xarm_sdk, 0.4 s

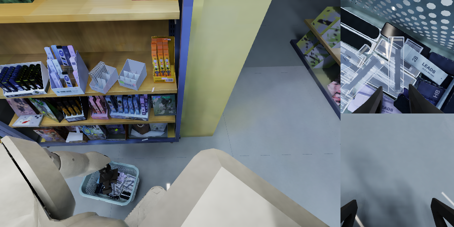R 473 -328 52, 77 -6 -63, 3 -99 13, 89. L 23 473 70, -20 -26 -95, -80 60 0, 31. Base. Head 40 58. Camera 106 86 1156, 41 35 -84, 65 -76 0
right.set_servo_cartesian([473.3, -327.5, 52.0, 168.4, -49.9, 10.8])
right.set_gripper_position(841)
left.set_servo_cartesian([22.7, 473.4, 69.9, 179.9, -19.0, -126.6])
left.set_gripper_position(293)
base.move(0.0, 0.0, 0.0)
head.move(40.3, 58.2)

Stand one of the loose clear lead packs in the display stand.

right.set_servo_cartesian([473.2, -327.5, 52.0, 168.4, -49.9, 10.8])
right.set_gripper_position(840)
left.set_servo_cartesian([23.0, 473.1, 63.2, 179.9, -19.1, -126.6])
left.set_gripper_position(294)
base.move(-0.1, 0.1, 0.0)
